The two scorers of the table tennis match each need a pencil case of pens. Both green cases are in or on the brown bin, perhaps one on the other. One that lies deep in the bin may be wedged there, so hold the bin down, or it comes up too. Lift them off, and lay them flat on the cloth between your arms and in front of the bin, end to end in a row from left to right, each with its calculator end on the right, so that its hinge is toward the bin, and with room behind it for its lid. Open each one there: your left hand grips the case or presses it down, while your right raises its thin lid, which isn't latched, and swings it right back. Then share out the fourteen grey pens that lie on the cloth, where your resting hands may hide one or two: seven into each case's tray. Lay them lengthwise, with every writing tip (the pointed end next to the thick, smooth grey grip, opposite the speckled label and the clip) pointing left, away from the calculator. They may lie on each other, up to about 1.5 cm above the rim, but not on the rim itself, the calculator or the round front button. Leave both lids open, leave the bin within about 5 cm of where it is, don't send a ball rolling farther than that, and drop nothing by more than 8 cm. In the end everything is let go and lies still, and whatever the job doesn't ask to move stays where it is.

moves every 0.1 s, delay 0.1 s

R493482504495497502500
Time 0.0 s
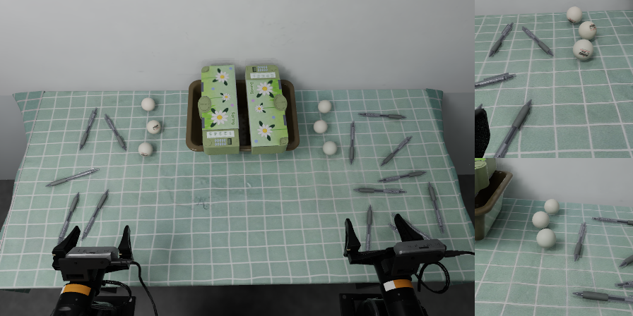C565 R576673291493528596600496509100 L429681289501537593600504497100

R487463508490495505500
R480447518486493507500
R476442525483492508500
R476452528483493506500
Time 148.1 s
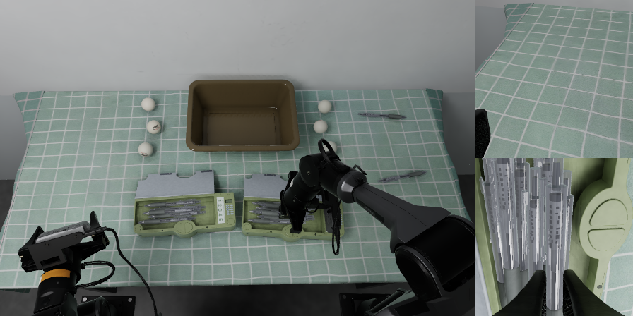C565 R532699298479597491496489401010 L413673289472545585596507528099

R499499500500501500509
R503484501501500499505
R506470503
R519470507501498497500
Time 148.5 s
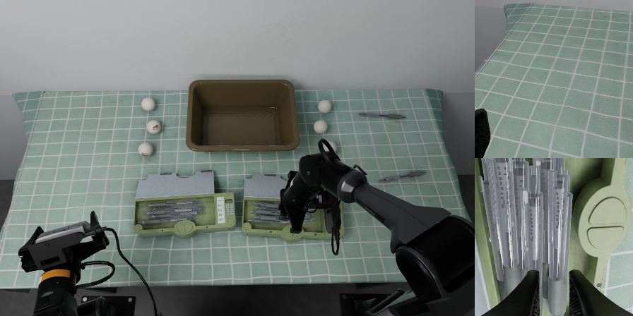C565 R532698298478597491495490401018 L413673289472545585596507528099

R532478510502497494500
R542489513502496492500
R545494514502495492500
R545495515502495492505
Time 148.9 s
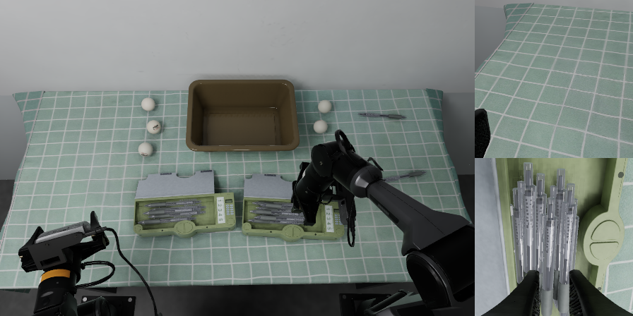C565 R540693301483598492496491400018 L413673289472545585596507528099

R545495515503495492505
R545496515503495492505
R545496515502495491500
R545496515502494491500
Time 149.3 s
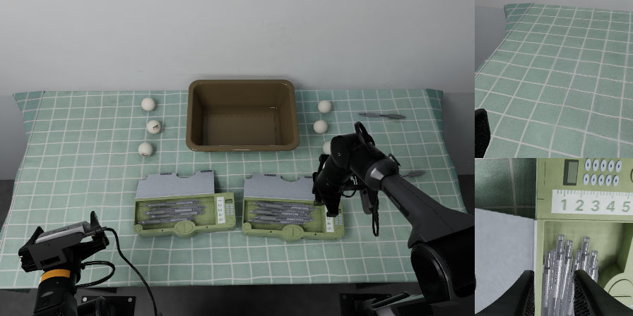C565 R554692306491599494500494400024 L413673289472545585596507528099

R545497514502494491500
R545498513501495491500
R546499514501495491500
R546499515501495491505
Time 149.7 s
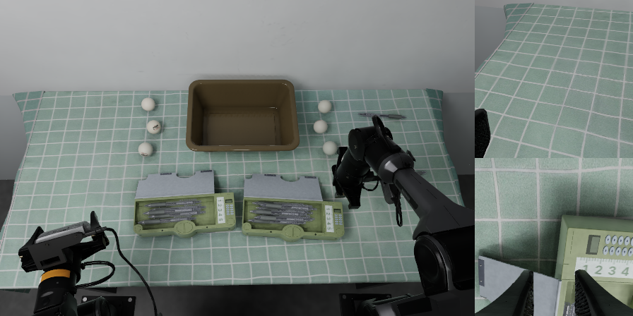C565 R567692311500600496504496400025 L413673289472545585596507528099

R546498515501495491505
R545498515502495491500
R545498516502495491500
R546498517503495491500
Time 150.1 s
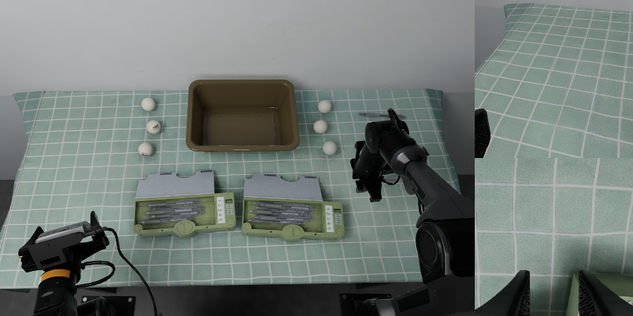C565 R581693316508600497508496400029 L413673289472545585596507528099

R546498518503495491500
R544497517503495492500
R542497517503495492500
R537497515503495493500
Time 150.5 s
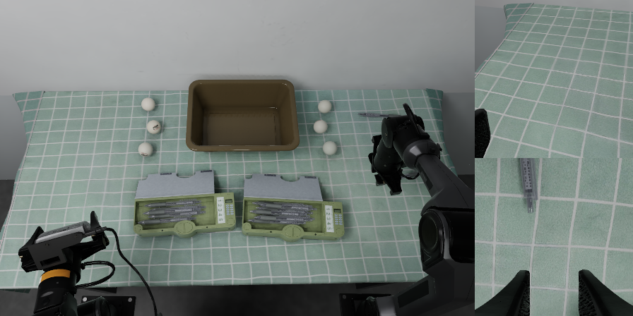C565 R594693320516599499512497401029 L413673289472545585596507528099

R532497513503496493500
R527497511502497494500
R524496510502497495500
R522496509502497495500
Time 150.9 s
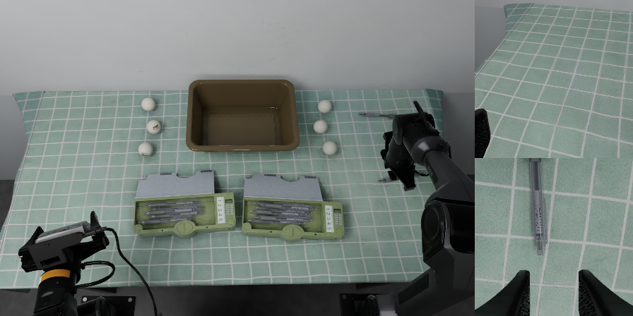C565 R603694323521598501515498401029 L413673289472545585596507528099

R520496508502498496500
R517496508502498496500
R516496507502498496500
R512496506501498497500
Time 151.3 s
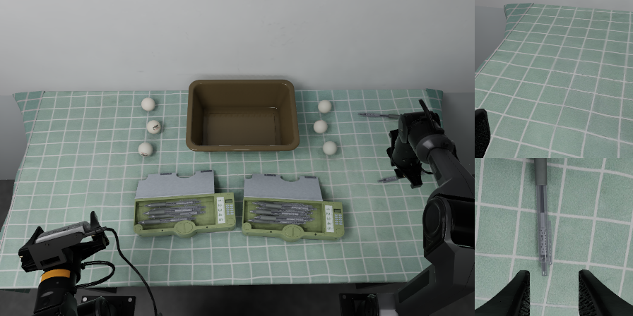C565 R607694325523597502516498401029 L413673289472545585596507528099

R512496506501498497500
R513495506501499497500
R514496505501499497500
R515496505502498496500
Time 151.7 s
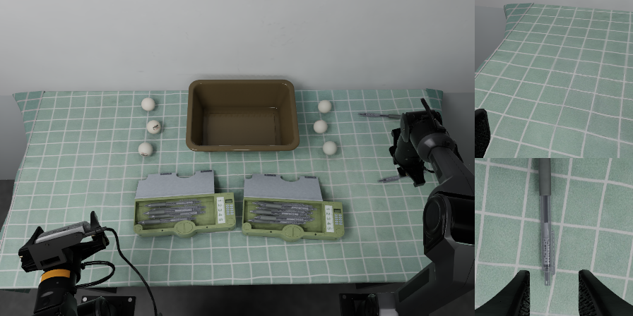C565 R609694326524597502517498401029 L413673289472545585596507528099

R512496505502498497500
R509496504501499497500
R507496503
R506495503
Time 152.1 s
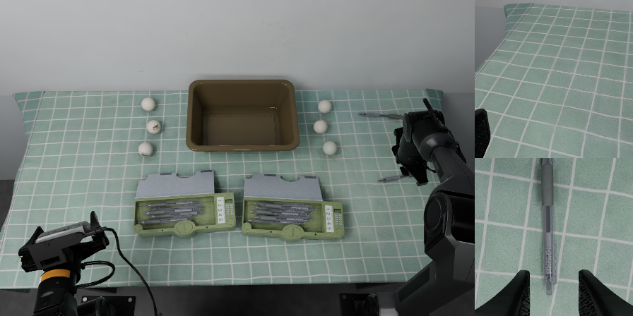C565 R611694327525597503518499402029 L413673289472545585596507528099

R506495503
R506495503
R505496502
R503498501
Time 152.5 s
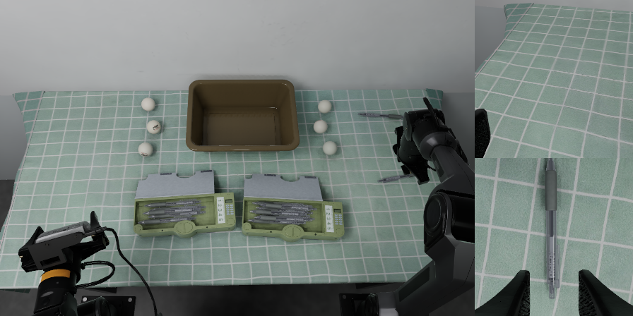C565 R612693328526596504519499402029 L413673289472545585596507528099

R502499500
hold
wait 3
R504511499
R508521499
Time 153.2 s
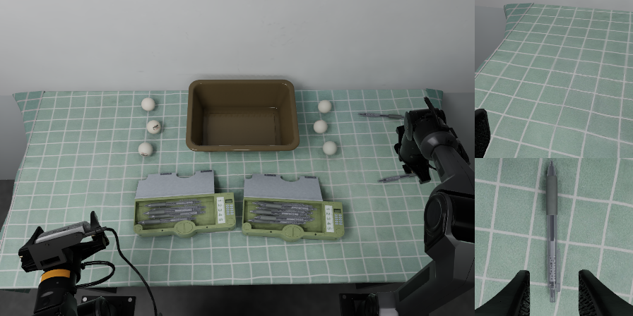C565 R613693328527596504518499402029 L413673289472545585596507528099

R512530499500499500500
R513535500
R511535500
R510534500
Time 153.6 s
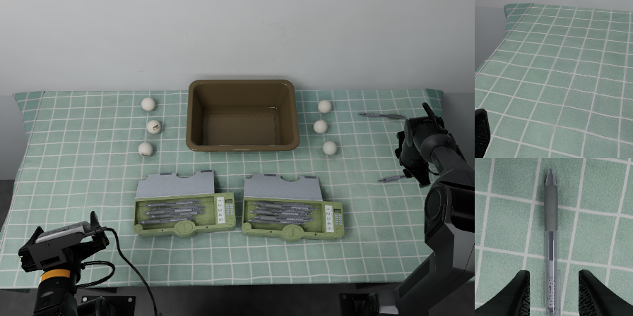C565 R617702328527596505519499402029 L413673289472545585596507528099

R507531500
R504528499
R501523499
R500519499
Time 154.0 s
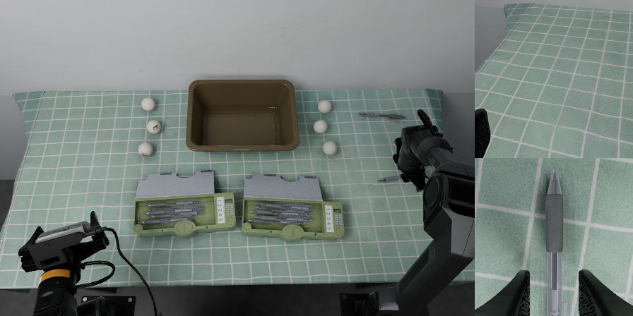C565 R619711329527596505519499402029 L413673289472545585596507528099

R500512499
R499508498
R499505497
R498503497
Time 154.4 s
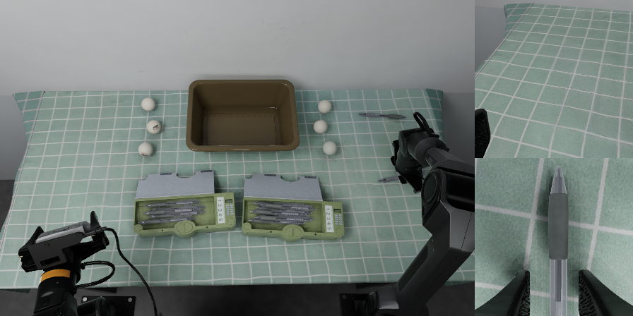C565 R620714330527596505519499402029 L413673289472545585596507528099

R498503497
R498503497
R498503497499499501477
R499502498499499501477
R499501499500500501491
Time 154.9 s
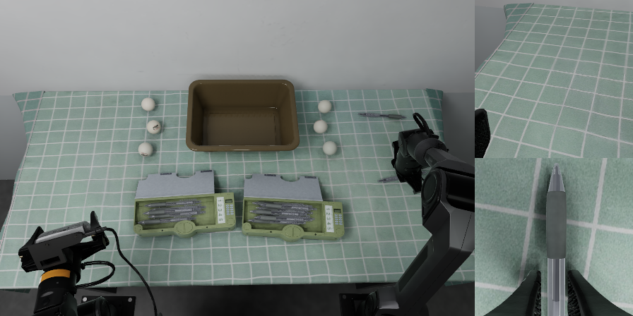C565 R620714329527596505519499402013 L413673289472545585596507528099

hold
hold
hold
R499483499
R499466499
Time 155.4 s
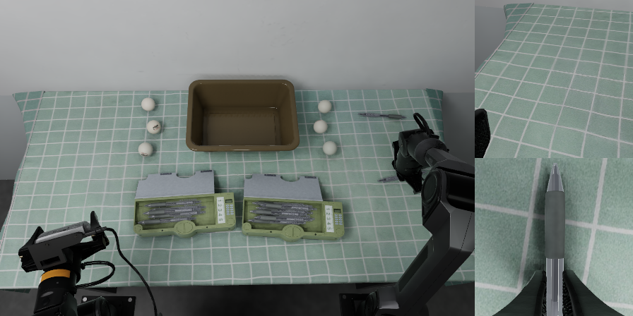C565 R620714329527596505520499402010 L413673289472545585596507528099

R500451500
R501443501
R501458502
R501476501
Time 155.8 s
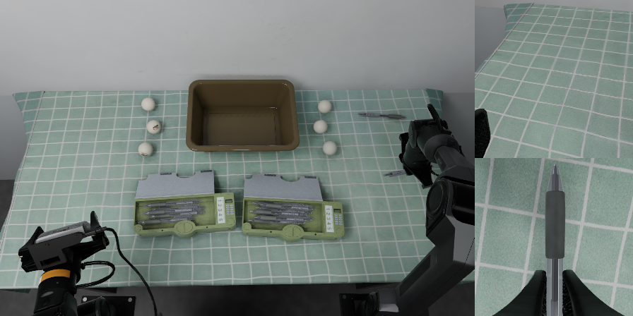C565 R619702329526596505520500402010 L413673289472545585596507528099

R501489501
R501492501
R501491502
R501491502
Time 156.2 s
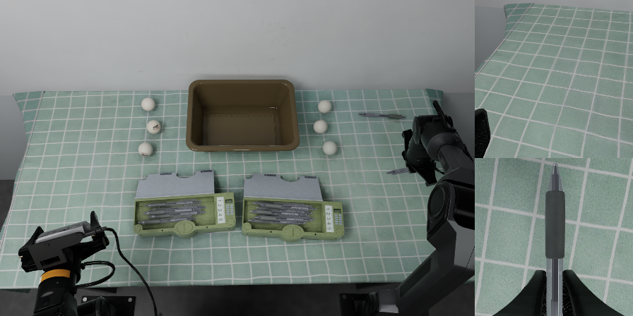C565 R619700329526597504520499402010 L413673289472545585596507528099

R501493502
R500495502
R500498501
hold
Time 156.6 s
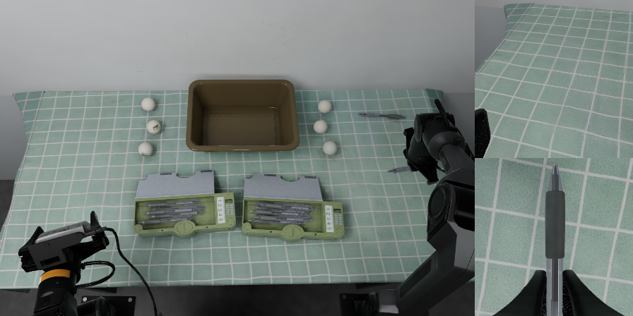C565 R620698329526596505520500402010 L413673289472545585596507528099

hold
R485499499500492499500
R471499497500484499500
R460501496500477500500
R457503496500474500500
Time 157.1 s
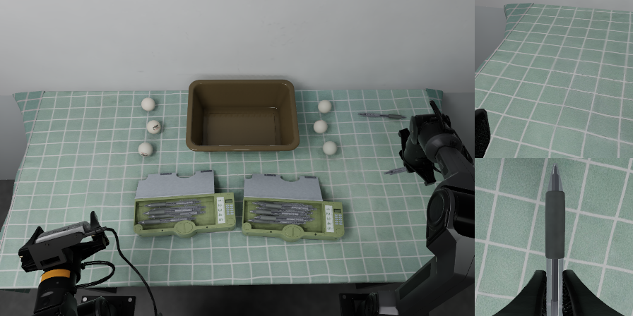C565 R614697328526596507528499404010 L413673289472545585596507528099

R457503497500473500500
R457503496500474500500
R456503496501474500500
R455503496501474500500
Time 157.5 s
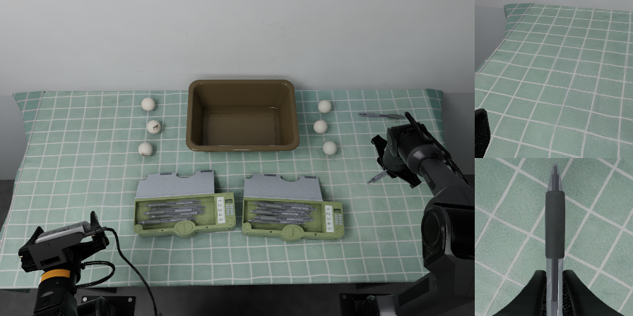C565 R601696327523596513554499416010 L413673289472545585596507528099

R455503496501475500500
R455503495501475500500
R455503495500475500500
R455503495500474501500
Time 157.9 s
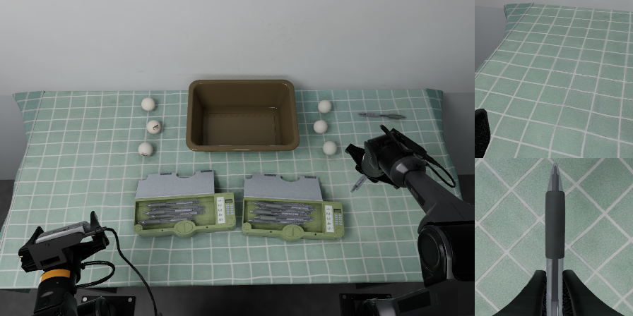C565 R587696326518596520576499435010 L413673289472545585596507528099

R455503495500474501500
R455503494501474501500
R455503494501475501500
R455503494500475501500
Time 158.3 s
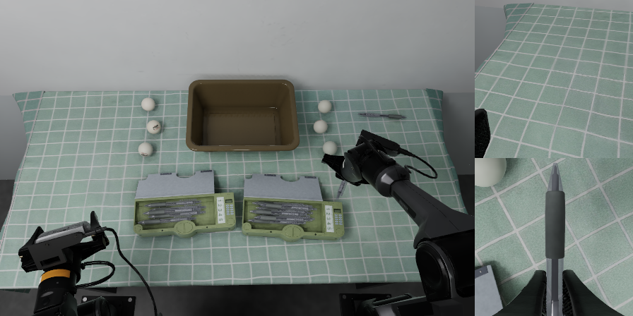C565 R573696324512596524591499459010 L413673289472545585596507528099

R455503494500475500500
R455503494500475500500
R455502494501475501500
R454502494501474501500
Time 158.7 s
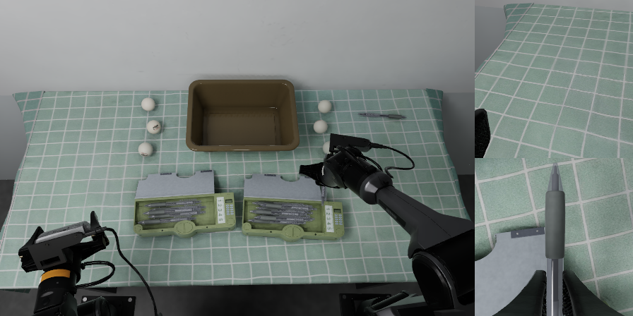C565 R558696323505597525599499486010 L413673289472545585596507528099

R454502495501474501500
R453501496501475501500
R453501497501475501500
R453503497501475501500
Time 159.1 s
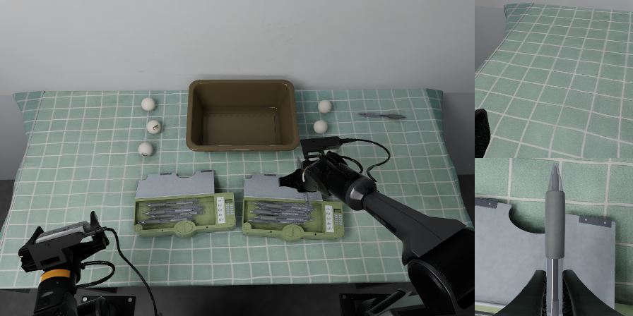C565 R544695321497597525599499514010 L413673289472545585596507528099

R453504496500474501500
R453504496500474501500
R452503496500475501500
R453503495500475501500
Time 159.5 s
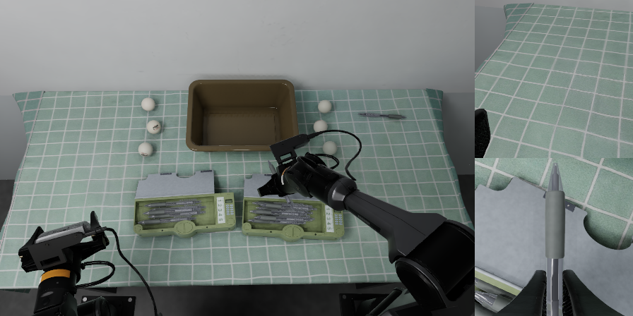C565 R529695319489597523591500541010 L413673289472545585596507528099

R454503494500475501500
R455504493500475500500
R455505493499475500500
R455505492499475499500
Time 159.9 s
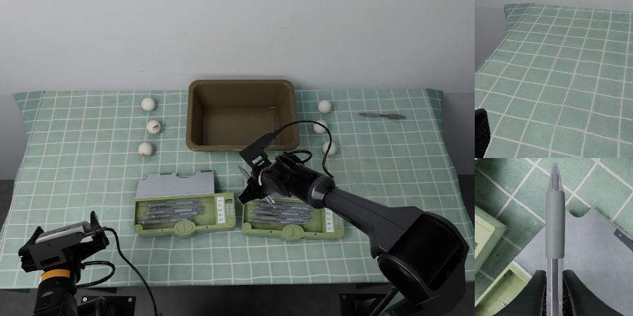C565 R513695318482596520576501565010 L413673289472545585596507528099

R456505492499475499500
R456505491499475499500
R456504491499475500500
R456505491499475500500
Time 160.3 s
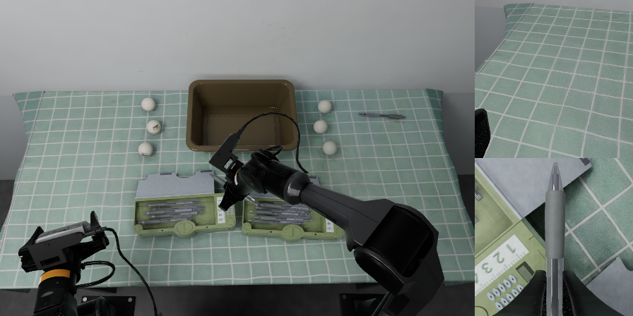C565 R498695316478596514555501584010 L413673289472545585596507528099

R456505491499474500500
R456505491499474499500
R459505491499476499500
R461505490499478499500
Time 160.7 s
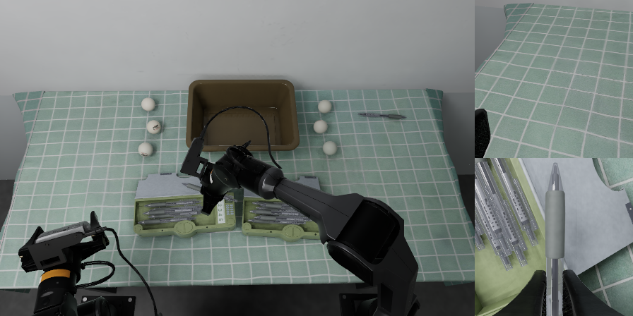C565 R483695315474596506529501596010 L413673289472545585596507528099

R467505491499481499500
R471505492499483499500
R476506493499486500500
R480507494499488500500
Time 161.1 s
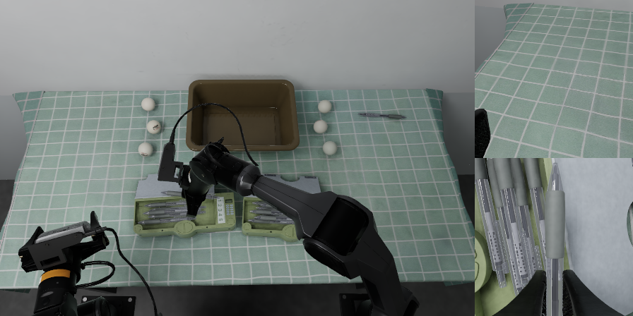C565 R472695313474597501508501600010 L413673289472545585596507528099

R483508494499490500500
R485509494499492499500
R488510495499494499500
R491511495499495500500
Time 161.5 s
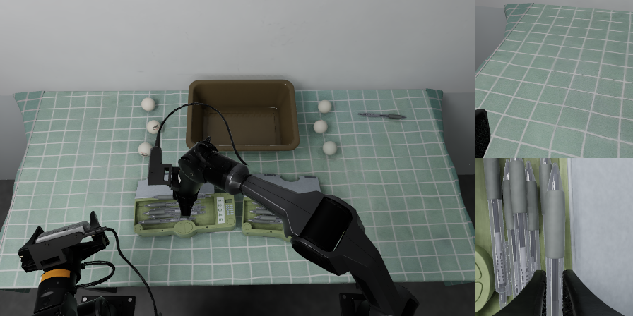C565 R467696312474597498497502600010 L413673289472545585596507528099

R494512496499496500500
R494513497499497500500
R495513497
R495513497
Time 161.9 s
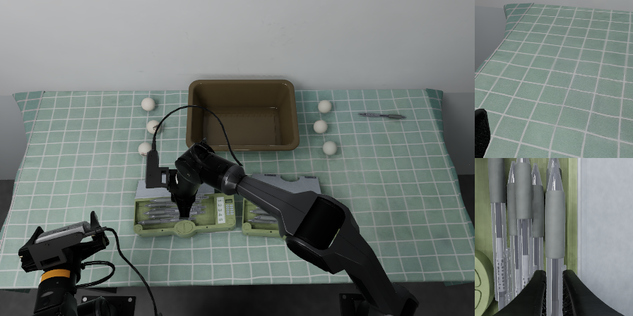C565 R466699311475597496494503600010 L413673289472545585596507528099

R496510498
R496508498
R496508498
R496508498
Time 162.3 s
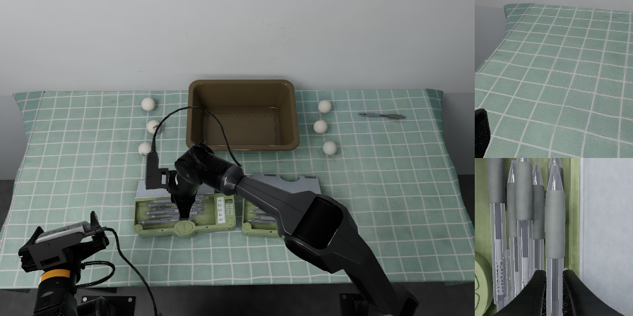C565 R466700311475597496493503600010 L413673289472545585596507528099

R496508498
R497507498
R497506498
R499504498
R500503499
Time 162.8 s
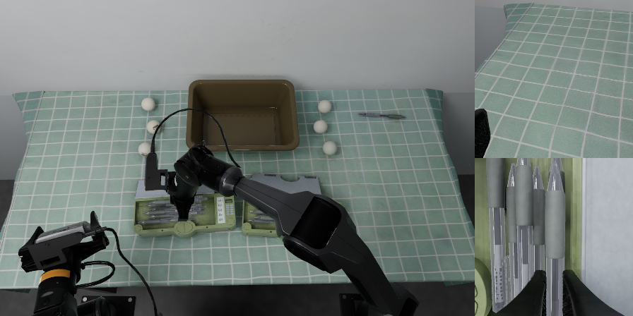C565 R465701311474597496493503600010 L413673289472545585596507528099

hold
hold
hold
hold
R500500500500500500509
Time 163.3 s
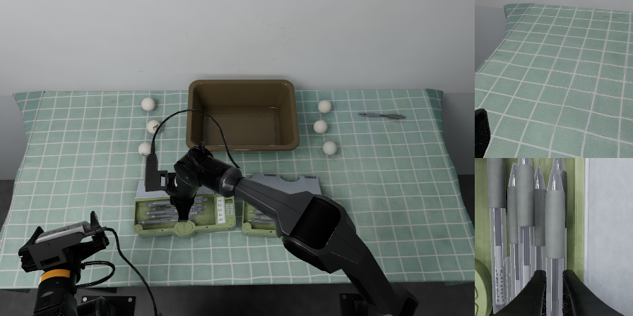C565 R465702310475597495493503600010 L413673289472545585596507528099

R500499500500500500509
R503483501500502500505
R506468502500504500500
R518468507500512500500
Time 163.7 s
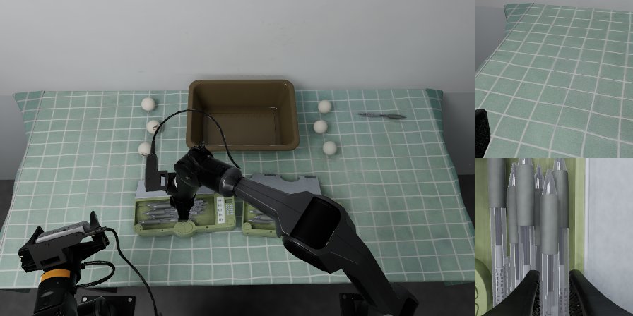C565 R465701310474597495493503600018 L413673289472545585596507528099

R528471512500519501500
R536482518500524501500
R540490522500526501500
R540493522500527501500
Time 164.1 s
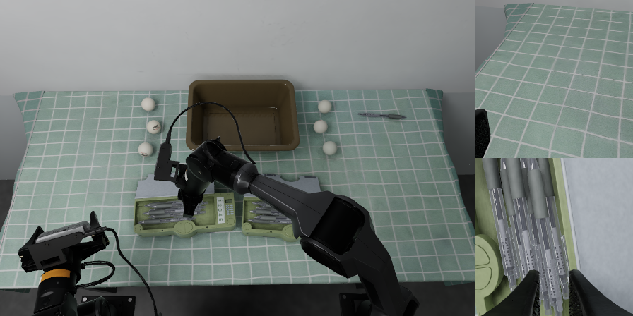C565 R473694312474596498512505599018 L413673289472545585596507528099

R539492521501527501500
R538491521501526501500
R539491521501526501500
R539491521501526501500
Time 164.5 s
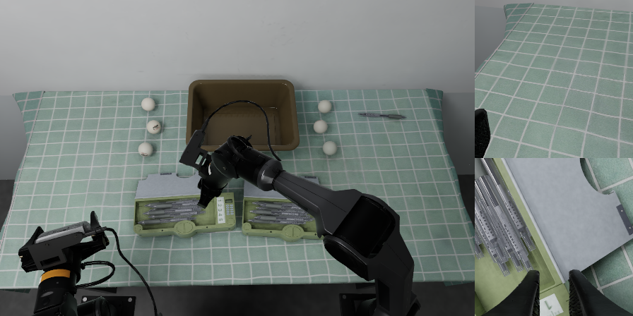C565 R486693318474596505541506591018 L413673289472545585596507528099

R539492521501526501500
R539492520501526501500
R540492520501526501500
R540492520501527501500
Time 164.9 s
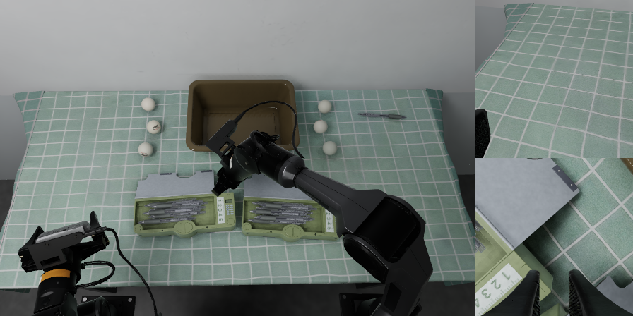C565 R499691323476596511565507576018 L413673289472545585596507528099

R540492520501527501500
R540492520501526501500
R540492519501526500500
R541492519501526500500
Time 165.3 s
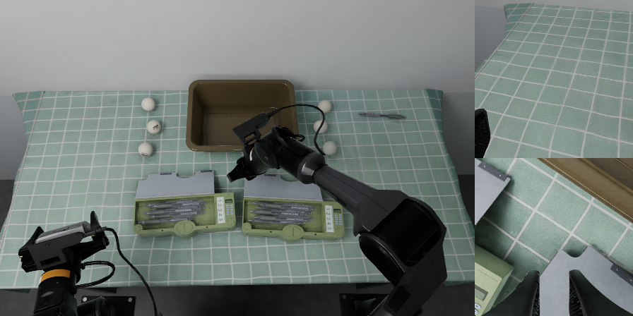C565 R511690328480596517584508554018 L413673289472545585596507528099

R541492519501526501500
R542493519501526501500
R542493519501526501500
R541494520501526501500
